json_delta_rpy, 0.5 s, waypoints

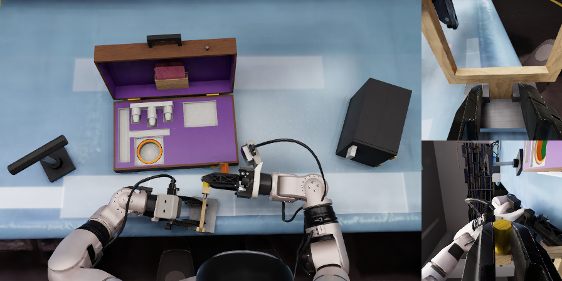R 244 40 104, 11 99 -3, 0 -3 -100, 13. L 180 54 20, -12 -92 -37, -99 13 0, 34. Camera 98 33 940, 27 0 -96, 0 -100 0

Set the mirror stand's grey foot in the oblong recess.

{"right": {"position": {"x": -3.2, "y": 0.8, "z": -0.7}, "rotation": {"roll": 0.0, "pitch": 0.1, "yaw": 0.4}, "grip": 0.39}, "left": {"position": {"x": -1.2, "y": 0.1, "z": -0.1}, "rotation": {"roll": -0.1, "pitch": -0.2, "yaw": 0.4}, "grip": 0.00}}
